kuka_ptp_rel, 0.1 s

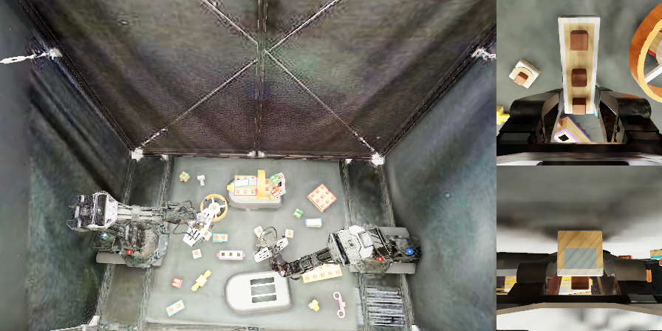R joints 17 31 26 -84 58 143, 43 -25 17, 74 44 -50, -50 86 1, 31. L joints 11 -10 48 -5 47 -136, 30 204 62, -4 -9 -99, 85 -52 1, 31. Camera -219 19 1228, 44 2 -90, 3 -100 0

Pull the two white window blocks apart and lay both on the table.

R: GRIP(0.6)
L: PTP_REL {A1 0.10, A2 1.56, A3 0.73, A4 -0.23, A5 -2.11, A6 0.47}
L: GRIP(0.0)
